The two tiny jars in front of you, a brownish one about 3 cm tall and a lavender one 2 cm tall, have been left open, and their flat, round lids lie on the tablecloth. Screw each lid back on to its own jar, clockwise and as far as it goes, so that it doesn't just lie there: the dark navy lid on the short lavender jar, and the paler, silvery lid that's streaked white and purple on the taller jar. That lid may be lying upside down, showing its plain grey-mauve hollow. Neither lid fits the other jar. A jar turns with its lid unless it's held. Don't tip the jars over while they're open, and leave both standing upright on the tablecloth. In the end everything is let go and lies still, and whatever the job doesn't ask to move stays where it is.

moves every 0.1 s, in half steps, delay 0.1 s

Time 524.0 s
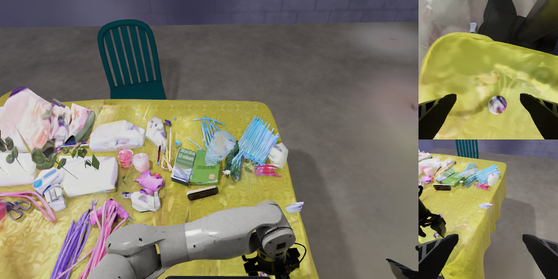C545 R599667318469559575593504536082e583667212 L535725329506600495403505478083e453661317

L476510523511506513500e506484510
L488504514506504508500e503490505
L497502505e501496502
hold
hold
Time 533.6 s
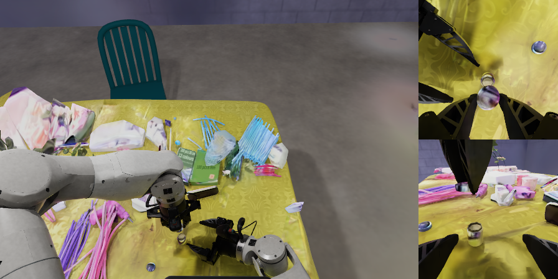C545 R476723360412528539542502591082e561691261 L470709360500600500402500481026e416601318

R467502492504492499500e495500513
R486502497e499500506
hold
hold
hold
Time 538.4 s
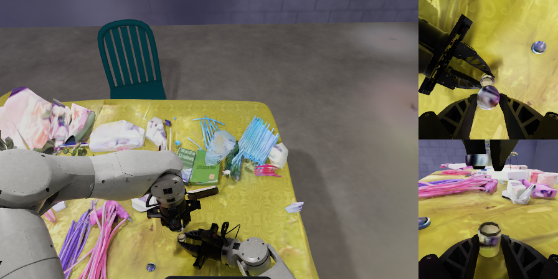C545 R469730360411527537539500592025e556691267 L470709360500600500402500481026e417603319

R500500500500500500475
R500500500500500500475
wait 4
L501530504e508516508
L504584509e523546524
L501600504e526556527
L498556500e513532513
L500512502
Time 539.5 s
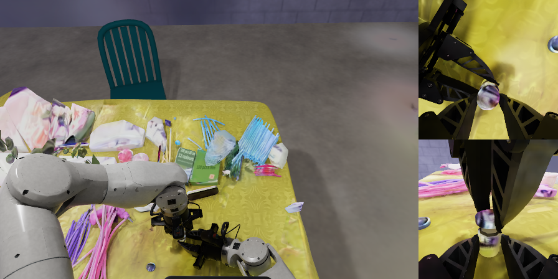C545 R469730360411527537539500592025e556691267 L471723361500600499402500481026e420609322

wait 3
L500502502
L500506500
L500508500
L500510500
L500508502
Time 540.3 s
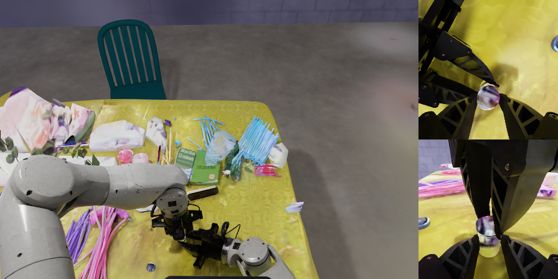C545 R469730360411527537539500592025e556691267 L471724361500600500402500481026e421610323

L500506502
L500506502
L500504500
L500502500500524500490
L500502500500546500490
L500502500500554500490
L498502500500554500490
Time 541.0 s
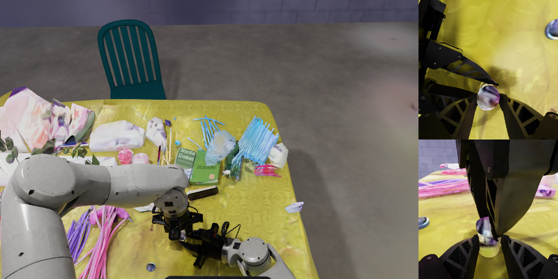C545 R469730361411527538539500592025e556691267 L471724361500600500401500514026e421610323

L498502500500554500490
L498502500500554500490
L498504500500554500490
L498504500500554502490
L496504501500554500490
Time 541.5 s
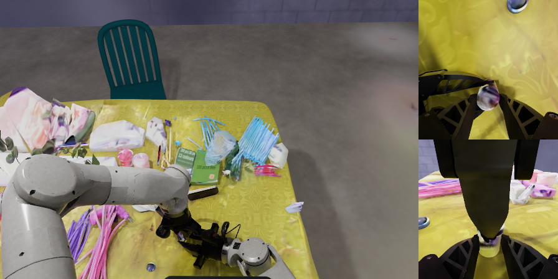C545 R469730361411527537539500592025e556691267 L472724360500600500422500562027e423609323

L496504501500554500490e518484504
L498504500500552500490e530472505
L496502501501554502490
L496502501502554500490
L496502501502554500490
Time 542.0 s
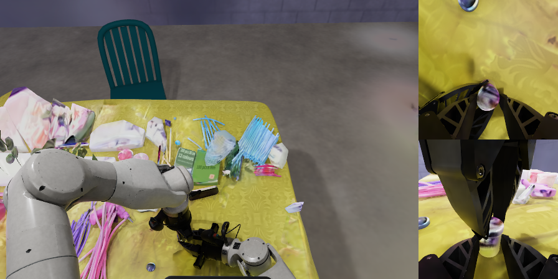C545 R469730361411527537539500592025e556691267 L472724360501600500458501591027e427606324

L496502501501554502490e538472503
L496500501500556502490e542472504
L495500503500556502490
L495502505502554500490
L495502505502554500490
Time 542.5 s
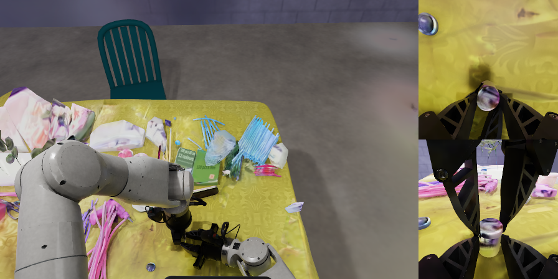C545 R469730360411527537539500592025e556691267 L472725359501600499514501599027e435601324

L495502505502554500490
L495502505502554500490
L495500505502554500490
L495500505501554502490
L495500505502554500490e529488499
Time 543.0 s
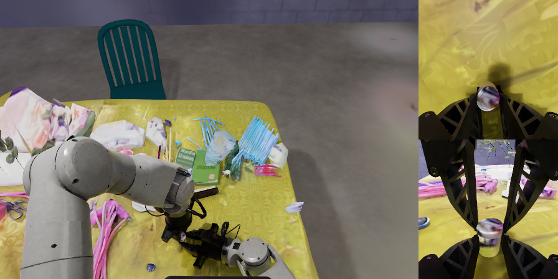C545 R469730360411527537539500592025e556691267 L471725359500600499557501582027e439598324

L494502507502554500490
L494504507502554500490
L494504507502554500490
L494502507504554501490
L494500507504554501490
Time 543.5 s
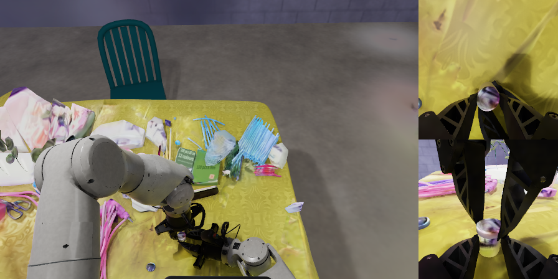C545 R469730361411527538539500592025e556691267 L471725359500600499593500538027e446596324

L494496507502554500490
L494496507502554500490
L494498507502554500490e543486494
L496498507502530500490e540488495
L500500500500500500490
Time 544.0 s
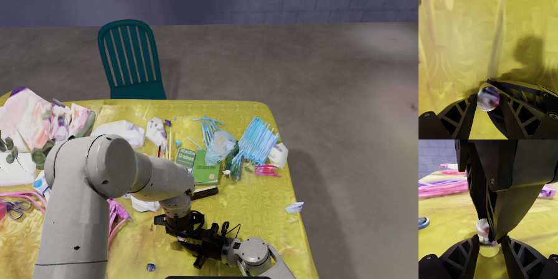C545 R469730361411527537539500592024e556691267 L471725359500600499600500500027e450594323

L500500500500500500490
hold
hold
hold
L500498502500508500490
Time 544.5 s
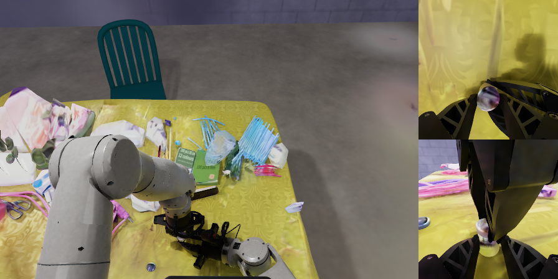C545 R469730360411527537539500592024e556691267 L471725359500600499600500498027e453594323

L500496502500514500490
L500494502502514500490e537488492
L501494502502512500490e548486489
L500494502
L501496502
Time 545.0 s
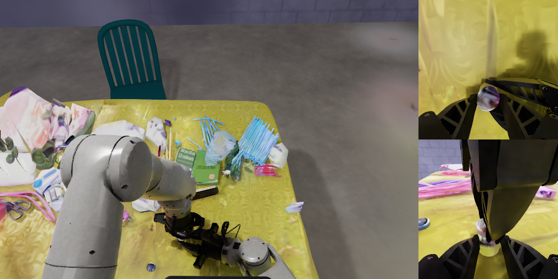C545 R469729361411527537539500592024e556691267 L470724359500600499599500489027e457593322

hold
R500504500
R500504500
R502504500
R502506500
R502506500
R502506499499500498527 L501500502500500498525
R502506499499500498527 L502500500500500498525
R502502500500500500522 L498500500500498500521
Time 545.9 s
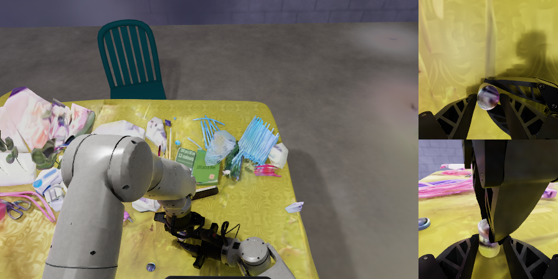C545 R468730360411528537538500592048e556691267 L471724360501600500599499489049e457592322

R503498505 L495504497
R503498505 L495504497
R501498504 L497502497
R501498502
R509468498 L493466494
R518438494 L488432491
R521424491 L478418482e515428454
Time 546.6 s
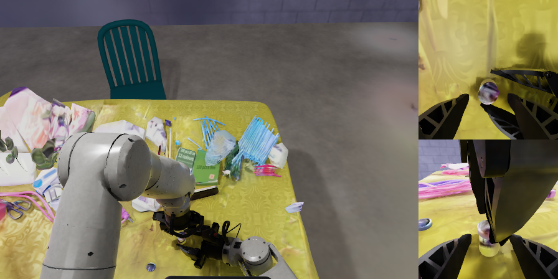C545 R471723360411528537539500592050e559691265 L469715358501600500599499490051e457585317

R521426489 L469426466e518430449
R521426489 L458428461
R523426489 L460428460
R512456493 L477458476
R503486497 L494490490e511490488
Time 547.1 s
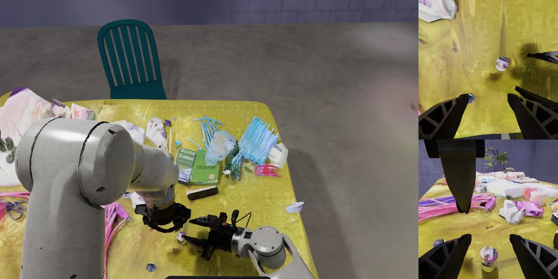C545 R476708358411527537539499592050e564691262 L462700352500600500599500490051e456572308

L501502496e515500497
hold
hold
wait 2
R516506502498506500500e501500486
R565528503496520501500e505500452
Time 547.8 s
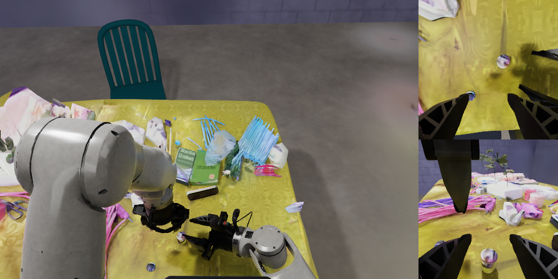C545 R478709358412527540542501591050e565690255 L462700351500600500599499490051e457571307

R626556499494534501500e514496409
R673578482493544496500e518488381
R689580465494546490500e520476375
R671570455495538486500e515470393
R616544464497524489500e511476431
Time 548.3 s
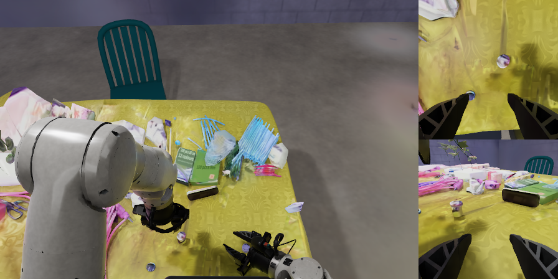C545 R515724352431533564568501573050e567688238 L462700351500600500599500490051e457571307

R549516483497510495500e505490472
R511500497
hold
hold
hold
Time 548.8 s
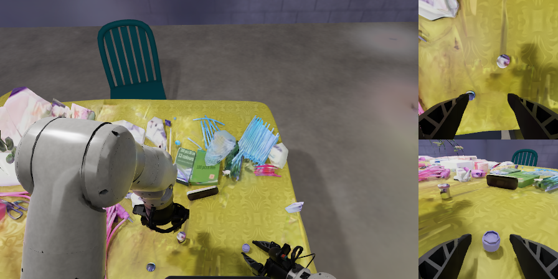C545 R522726350434535566571500570050e568685231 L462700351501600499600499490051e455573309

L502506500500496498500e493504504
L503526503504480493500e476512515
L499552504508458485500e454524530
L485572492505438487500e437538538
L465580475499426494500e429546538
L449582455494422501500e428550534
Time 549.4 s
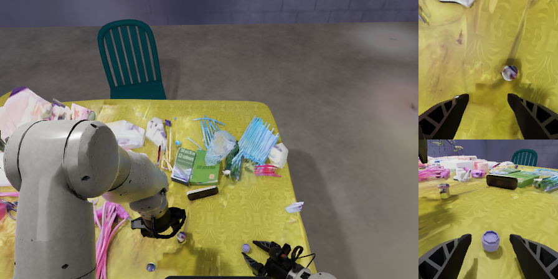C545 R522726350434536567571500570050e568685231 L457716350507600506591491540051e445579314

L441576438490426508500e432550527
L446560434486440509500e444544519
L467536451488462505500e467528510
L487516478495486503500e486512505
L498504493
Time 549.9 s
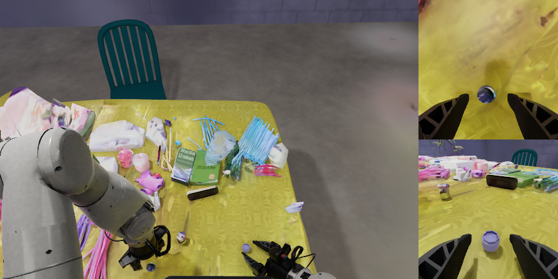C545 R522726350434536567571500570050e568685231 L448726339500600500571500570051e435587319

hold
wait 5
L502510499e501508504
L505530495e505524514
L507536496e508530516
L504520499e506516510
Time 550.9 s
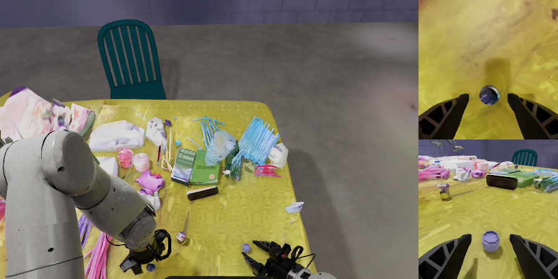C545 R522726350434536567571500570050e568685231 L448731337500600499571500570051e435590320

L501504502
L501500504
hold
hold
L501498504
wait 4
L500500500500500500460
L500500500500500500460
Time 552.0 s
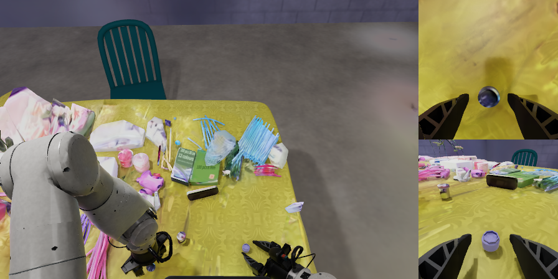C545 R522726350434536567571500570050e568685231 L449731338500600500571500570038e435591321

L500500500500500500463
L500500500500500500476
L500500500500500500476
L500500500500500500476
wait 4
L504472501
L510442502
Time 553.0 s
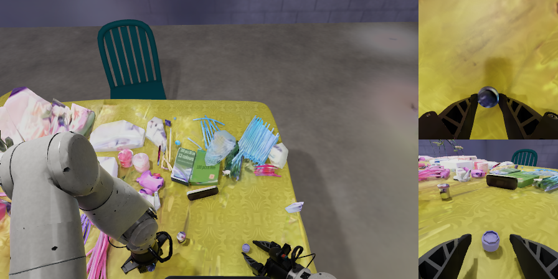C545 R522726350434536567571500570050e568685231 L449727339500600500571500571025e436588319

L526432502
L537438501
L543440502
L540440504
L524464502
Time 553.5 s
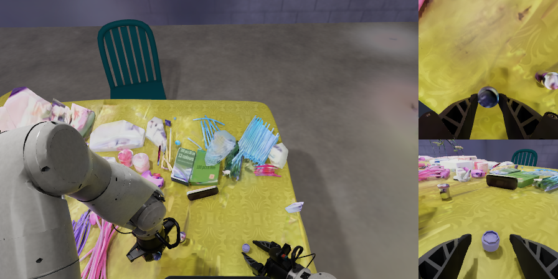C545 R522726350434536567571500570050e568685231 L458712340500600501571500571025e437579313

L507490498
L498502493
L499502496
L499502496
L499502496
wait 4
R496512507e498504510
R489530518e491510522
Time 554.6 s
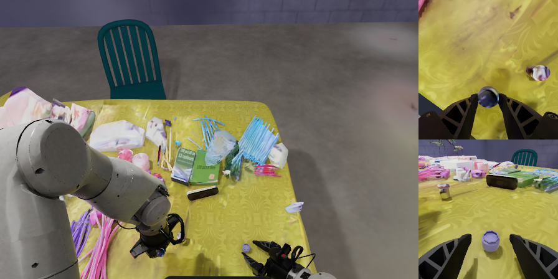C545 R521728351434536566571500570050e568686232 L459711340500600500571500570025e438577312

R485536519e488512526
R491520512e492506515
R497506503
hold
hold
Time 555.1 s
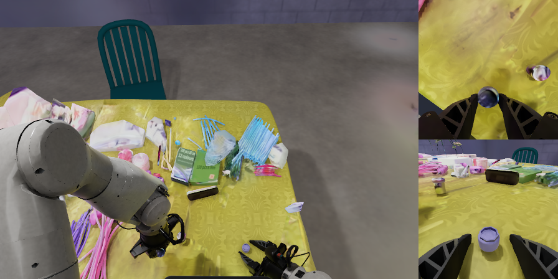C545 R520731353434536566571501570050e567687235 L459711340500600500571500570025e438577312

hold
R500502500500500500460
R500502500500500500460
R500502500500500500463
R500502500500500500478
R500502500500500500478
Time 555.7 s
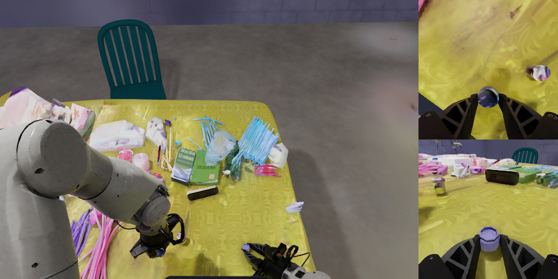C545 R520731353434535567571500570022e567687235 L459711340500600500571500570025e438577313

R500502500500500500478
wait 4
L504500507502498500490e501502502
L522502528508492500490e506508508
L548504559515484499490e517518516
L573506579521476497490e525528525
L592504586521470497490e530536528
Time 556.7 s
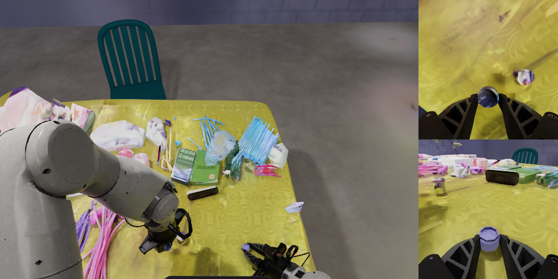C545 R520731353434535567571500570022e567687235 L469713351499599510560492580025e442582316

L608502581520464494490e536542531
L619500570516458494490e538548530
L625498546510454492490e541552528
L626496522500452490490e539554526
L619496500492452490490e538554521
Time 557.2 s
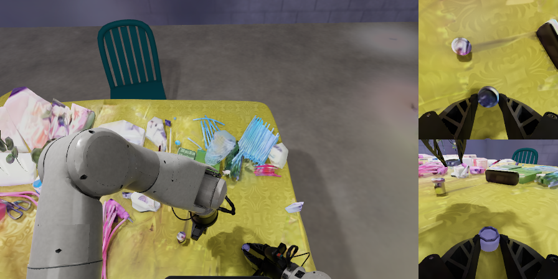C545 R520731353434535567571500570022e567687235 L496713362499598518527483595025e450592322

L607494483487454493490e537552517
L596492468483460494490e532546514
L581490464481468493490e525538508
L559490469484476496490e519530507
L533492481490486498490e512518503
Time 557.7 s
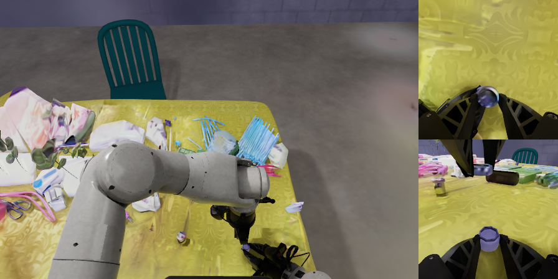C545 R520731353434535567571500570022e567687235 L518712353499600502493498600025e458603326

L514496495496494499490e504506501
L501498504
L501498502
hold
hold
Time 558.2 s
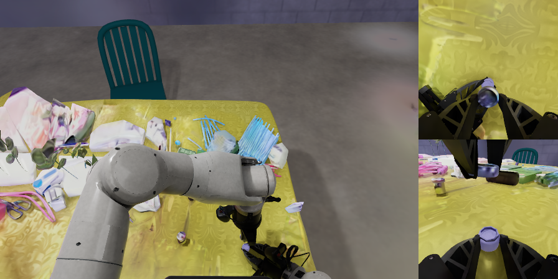C545 R520731353434535567571500570022e567687235 L520711352500600500491500600025e460606326

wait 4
L504530499e512514501
L511582497e541540500
L510594494e548546499
L502550500e523524499
L501510506
hold
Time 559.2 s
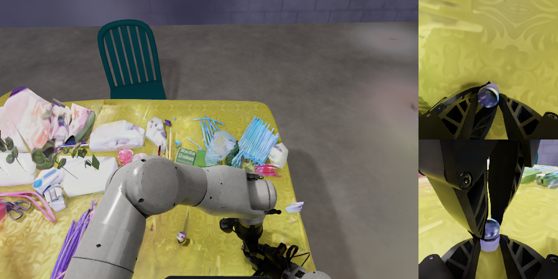C545 R520731353434535567571500570022e567687235 L522725352499600500491500600025e466612326

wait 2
L500502500
L500506500
L500508500
L500510500
L500508500e511494497
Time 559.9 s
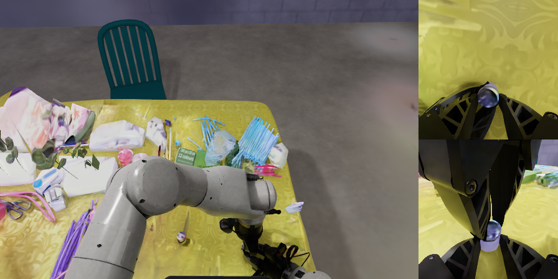C545 R520731353434535567571500570022e567687235 L522726352500600500491500600025e466612326

L498506500e514492495
L498504500
L498504500
L498504500500524500490
L498504500500546500490
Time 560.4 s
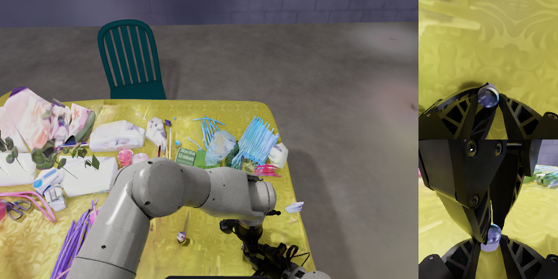C545 R520731353434535567571500570022e567687235 L522727352500600500498500600025e469611325

L498504500500554500490
L496502501500554500490
L496502501500554500490
L496502501501556502490e502504500
L495502503501556502490e495506503
